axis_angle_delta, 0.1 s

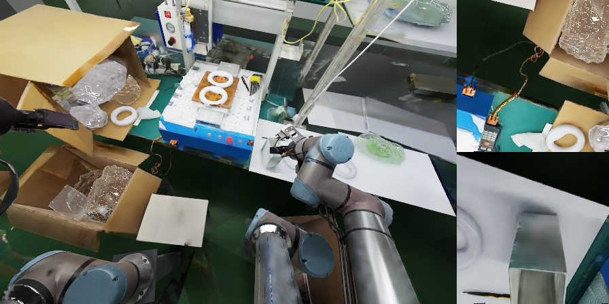R 383 -329 182, 50 -3 -87, 7 100 1, 87. L 368 358 424, 49 -2 -87, 1 100 -2, 88. Camera 73 -1 760, 48 -13 -87, -13 -99 8

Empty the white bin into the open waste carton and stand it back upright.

right position: 0.0 0.0 0.1; rotation: -0.68 -0.53 0.51 0.1; gripper: 8.8
